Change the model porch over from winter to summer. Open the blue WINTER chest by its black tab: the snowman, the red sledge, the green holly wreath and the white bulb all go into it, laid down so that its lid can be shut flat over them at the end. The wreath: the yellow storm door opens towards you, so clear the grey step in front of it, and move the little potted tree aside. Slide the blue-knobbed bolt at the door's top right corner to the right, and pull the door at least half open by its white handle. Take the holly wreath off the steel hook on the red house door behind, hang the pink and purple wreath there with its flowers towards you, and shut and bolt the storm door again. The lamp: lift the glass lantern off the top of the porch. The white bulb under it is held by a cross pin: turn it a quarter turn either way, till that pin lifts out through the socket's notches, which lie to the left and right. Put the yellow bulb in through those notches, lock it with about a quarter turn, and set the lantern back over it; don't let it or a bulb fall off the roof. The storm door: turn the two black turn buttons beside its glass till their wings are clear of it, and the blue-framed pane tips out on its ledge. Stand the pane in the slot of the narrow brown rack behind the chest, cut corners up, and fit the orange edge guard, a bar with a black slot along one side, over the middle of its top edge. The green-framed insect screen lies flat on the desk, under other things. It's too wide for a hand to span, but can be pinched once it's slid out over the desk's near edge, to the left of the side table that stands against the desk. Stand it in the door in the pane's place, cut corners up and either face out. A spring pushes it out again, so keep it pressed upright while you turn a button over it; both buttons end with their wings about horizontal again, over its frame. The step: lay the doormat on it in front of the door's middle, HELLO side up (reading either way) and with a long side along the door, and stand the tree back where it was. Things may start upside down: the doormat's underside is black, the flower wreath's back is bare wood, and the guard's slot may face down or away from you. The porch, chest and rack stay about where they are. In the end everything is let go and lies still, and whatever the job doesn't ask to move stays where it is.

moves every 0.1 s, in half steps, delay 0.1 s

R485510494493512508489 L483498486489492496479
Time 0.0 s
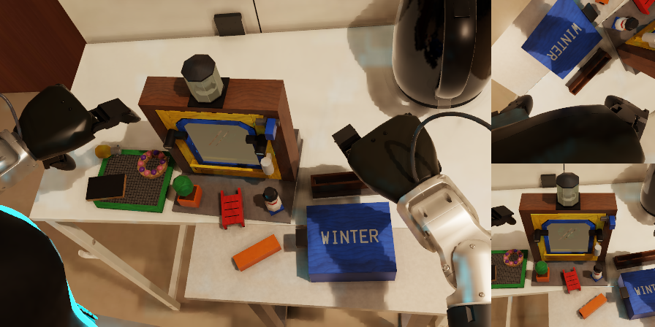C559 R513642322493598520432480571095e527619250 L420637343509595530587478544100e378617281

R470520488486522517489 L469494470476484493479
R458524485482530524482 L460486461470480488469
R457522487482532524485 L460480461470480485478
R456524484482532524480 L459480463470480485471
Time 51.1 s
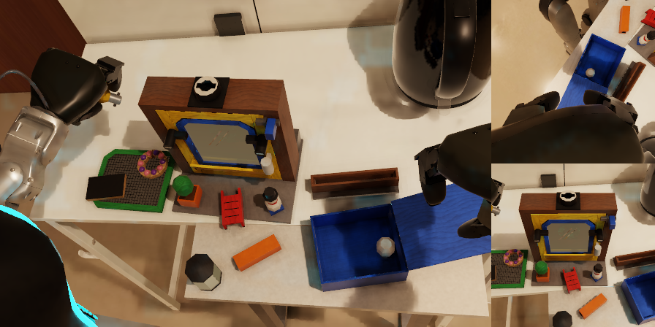C559 R528629304470594482450501586032e530586248 L422628359489584553568468565023e383615291

L535444495536528518490
L534446494536528518490
L534446494536528518490
L536450493536528518490
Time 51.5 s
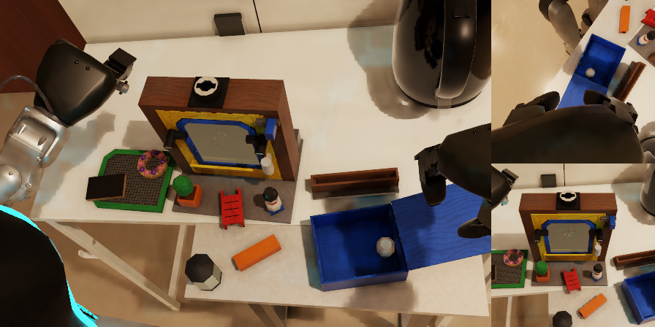C559 R528629304470594482450501586032e530586248 L428620357491571570582465545023e383613292

L537454491534528517490
L535458490533528519490
L534460489533528519490
L535462490533528519490
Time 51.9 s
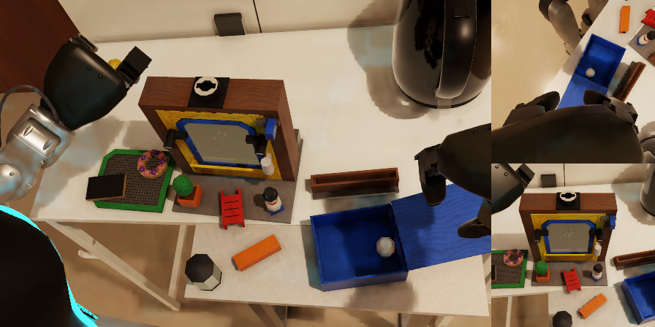C559 R528629304470594482450501586032e530586248 L435614355499556583592469522023e383611293

L536466489531528518490
L536470489531528518490
L535474490531528518490
L537480491530528520490
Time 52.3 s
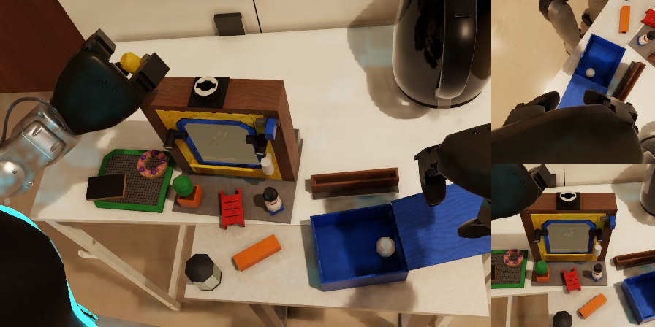C559 R528629304470594482450501586032e530586248 L443610352510540591598478499023e384609295

L537484491528528519490
L540490491528530519490
L540494491526530519490
L539500492524526518490
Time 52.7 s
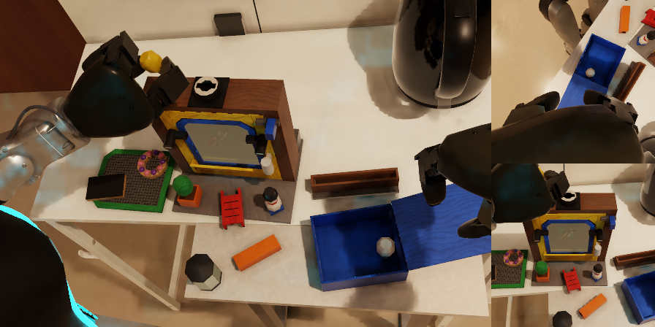C559 R528629304470594482450501586032e530586248 L451609350525527593597492477023e386608298

L534502494521522516490
L527502497518518513490
L515498502512510507490
L512498503510506503490
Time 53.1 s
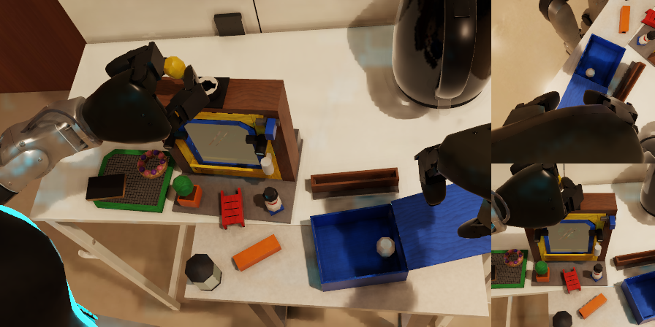C559 R528629304470594482450501586032e530586248 L456611348534520592593505464022e388608300

L512496503508506502490
L512494503508508502490
L512494503508508502490
L512496503508506502490
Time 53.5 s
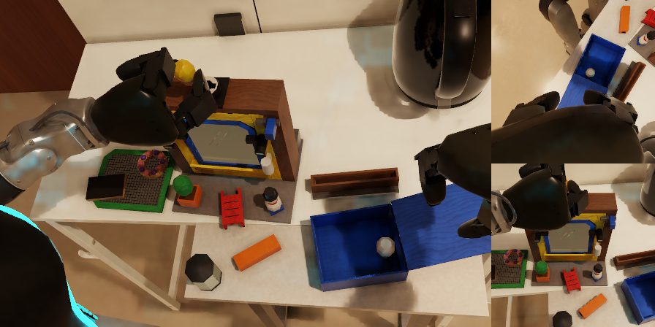C559 R528629304470594482450501586032e530586248 L459612347539518590591509459022e390608301

L512496503510506503490
L507494504506504501490e505486507
L503492506e501484505
L499490506
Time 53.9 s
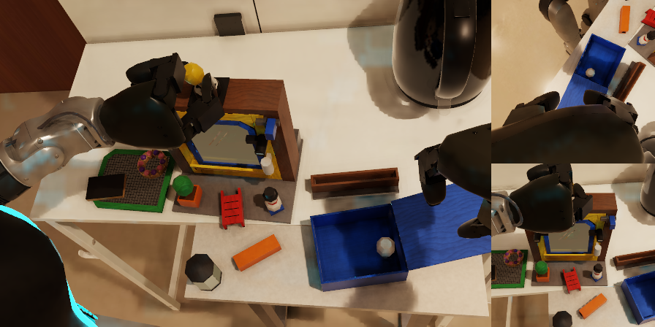C559 R528629304470594482450501586032e530586248 L461613347542516589588515456022e391607302

L497490505499498495490
L497486505
L497484505501498494490
L499486506
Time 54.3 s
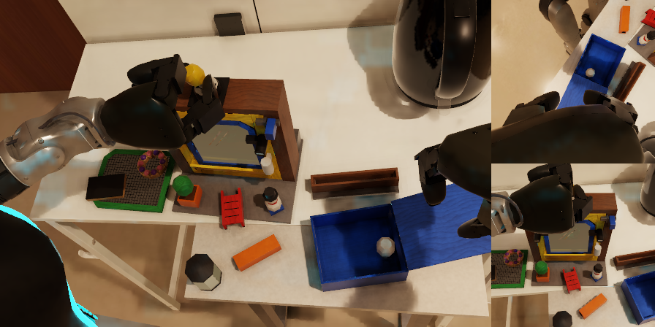C559 R528629304470594482450501586032e530586248 L460613347542517589589514456022e391606302

L500488504
L499494502
hold
hold
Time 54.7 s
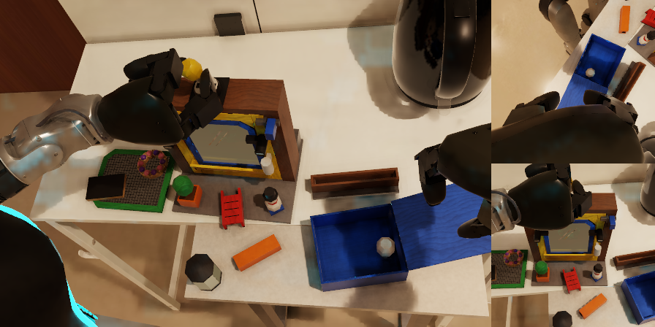C559 R528629304470594482450501586032e530586248 L460612348541515590589513457022e391606302

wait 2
L502504501502486501490
L502506501503470499490
L505508499504462500490
L504510498504460500490
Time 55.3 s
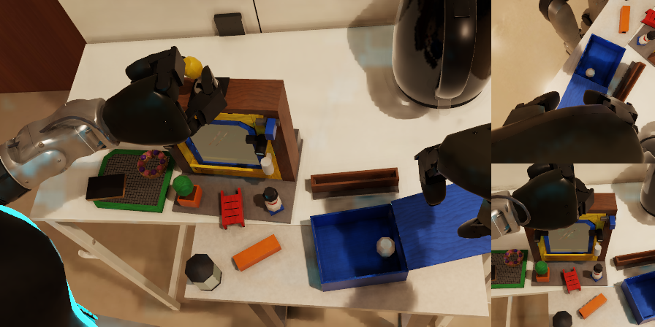C559 R528629304470594482450501586032e530586248 L461611348528514595595512470022e392608303

L504512498504462500490
L501514498504462500490
L501516498503472502490e513498510
L499518497503482502490e509492508
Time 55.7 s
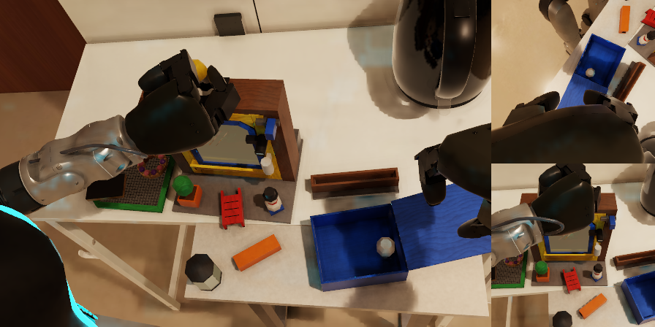C559 R528629304470594482450501586032e530586248 L462613348507513599599512492022e394610304

L498522499502492504490
L499524497
L501514498
L500510500
